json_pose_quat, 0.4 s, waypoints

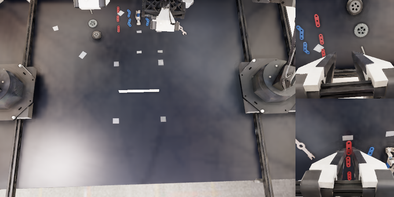R 264 -85 30, 0 6 -100, 5 100 6, 8. L 301 133 95, 0 0 -100, -1 100 0, 26. Camera -232 -22 785, 25 -1 -97, -3 -100 0
{"right": {"position": [0.264, -0.085, 0.030], "rotation": [0.000, 0.023, 0.999, 0.028], "gripper": 0.008}, "left": {"position": [0.301, 0.133, 0.095], "rotation": [0.002, 0.007, -1.000, 0.000], "gripper": 0.026}}

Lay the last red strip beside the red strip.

{"right": {"position": [0.265, -0.086, 0.022], "rotation": [0.001, -0.001, 1.000, 0.030], "gripper": 0.002}, "left": {"position": [0.300, 0.124, 0.092], "rotation": [0.002, 0.008, -1.000, 0.000], "gripper": 0.027}}
